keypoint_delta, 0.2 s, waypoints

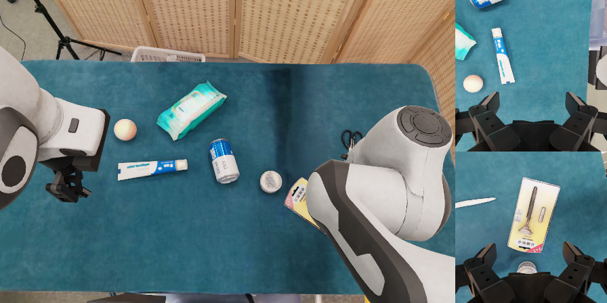R 258 685 176, 0 100 -1, -37 -1 -93, 85. L -257 556 183, 2 100 -2, -7 -2 -100, 85. Camera 858, 0 93 37, 100 0 0

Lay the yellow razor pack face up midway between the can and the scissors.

R503524503508499498491501505
